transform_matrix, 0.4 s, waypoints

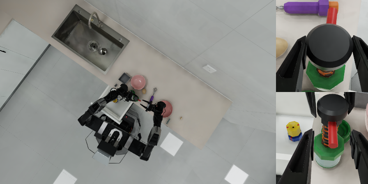R 428 -68 162, -1 97 -24, 100 1 1, 33. L 432 1 142, 12 -89 -45, -99 -13 0, 42. Camera 422 -28 1478, 5 3 -100, 49 -87 0
right matrix: -0.014 1.000 -0.011 0.428 0.241 0.014 0.970 -0.068 0.970 0.011 -0.242 0.162; gripper: 0.033
left matrix: 0.056 -0.992 0.117 0.432 -0.445 -0.130 -0.886 0.001 0.894 -0.002 -0.448 0.142; gripper: 0.042

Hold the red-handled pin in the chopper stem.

right matrix: -0.012 1.000 0.026 0.437 0.271 -0.022 0.962 -0.049 0.963 0.018 -0.271 0.130; gripper: 0.032
left matrix: 0.056 -0.992 0.117 0.432 -0.444 -0.130 -0.886 0.001 0.894 -0.003 -0.448 0.142; gripper: 0.000
